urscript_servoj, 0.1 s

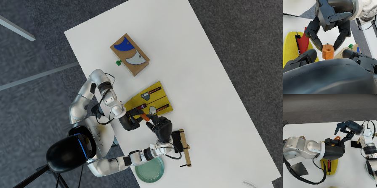R joints -44 -23 6 27 14 -37 55, 293 -28 234, -52 71 -47, 26 66 71, 47, tips -25 54 123, -26 116 124, -53 48 55. L joints -62 48 -41 -38 90 -57 0, 276 0 209, 95 -9 -29, -28 -66 -70, 22, tips 24 67 121, 28 106 118, 58 47 55. Camera 298 64 1049, 2 4 -100, 92 -40 0
servoj([-0.7720, -0.4043, 0.1084, 0.4733, 0.2530, -0.6529, 0.9514]) # right
rq_move(129) # right
set_thumb([-0.025, 0.054, 0.123]) # right
set_index([-0.026, 0.116, 0.124]) # right
set_middle([-0.053, 0.048, 0.055]) # right
servoj([-1.0863, 0.8398, -0.7107, -0.6619, 1.5747, -0.9870, 0.0075]) # left
rq_move(196) # left
set_thumb([0.024, 0.067, 0.121]) # left
set_index([0.028, 0.106, 0.118]) # left
set_middle([0.058, 0.047, 0.055]) # left

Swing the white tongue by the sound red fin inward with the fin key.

servoj([-0.7315, -0.3909, 0.1299, 0.4160, 0.2135, -0.6337, 0.9175]) # right
rq_move(138) # right
set_thumb([-0.026, 0.053, 0.123]) # right
set_index([-0.026, 0.117, 0.124]) # right
rq_move(255) # left
